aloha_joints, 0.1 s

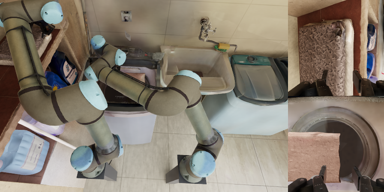R joints -33 -128 -58 -85 81 58, 554 228 208, 12 -9 -99, 1 100 -9, 50. L joints -64 -100 -61 -91 120 214, 545 576 526, 2 56 -83, -3 -83 -56, 50. Camera -138 5 1059, 53 0 -85, 4 -100 2
[-1.110, -1.743, -1.073, -1.593, 2.092, 3.728, 0.57, -0.570, -2.232, -1.006, -1.489, 1.412, 1.017, 0.58]

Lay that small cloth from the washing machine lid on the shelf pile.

[-1.110, -1.743, -1.073, -1.593, 2.092, 3.728, 0.57, -0.704, -2.221, -1.034, -1.474, 1.411, 0.881, 0.57]
